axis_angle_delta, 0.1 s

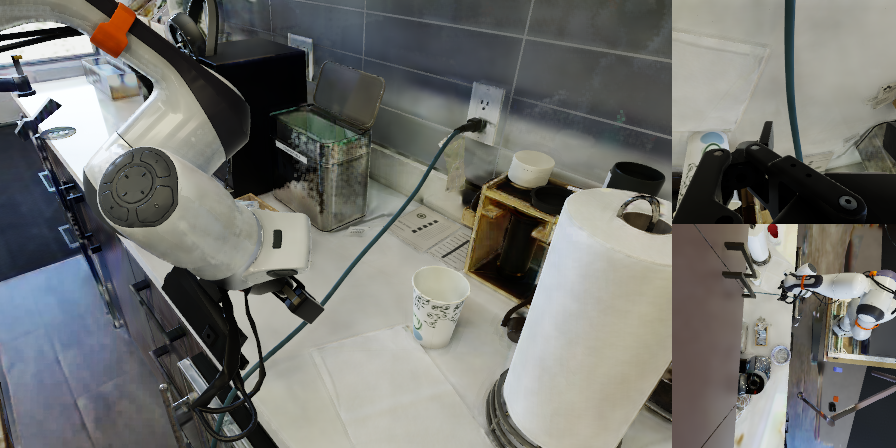R 514 -152 113, 56 25 -79, -11 97 23, 87. Camera 255 -579 553, 52 66 -55, 79 -61 1

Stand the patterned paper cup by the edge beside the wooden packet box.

position: 1.9 -3.9 0.8; rotation: -0.77 -0.64 -0.09 5.3; gripper: 8.7
